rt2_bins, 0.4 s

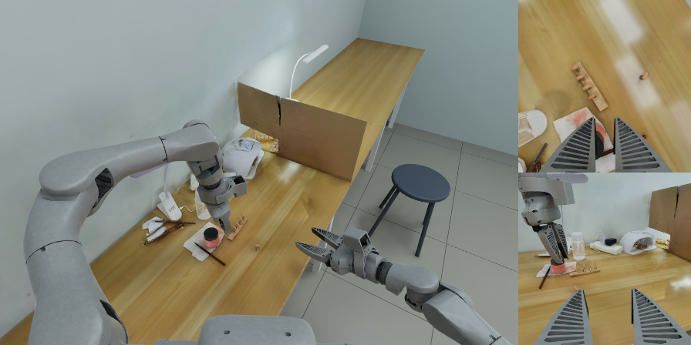R 471 -154 116, 67 66 -34, 70 -71 0, 68. L 530 108 81, 14 -9 -99, -86 -50 -7, 27. Camera -125 1 878, 76 0 -64, 2 -100 2

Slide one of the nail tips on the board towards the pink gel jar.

0 128 128 128 128 128 128 106 148 116 123 110 126 200 196
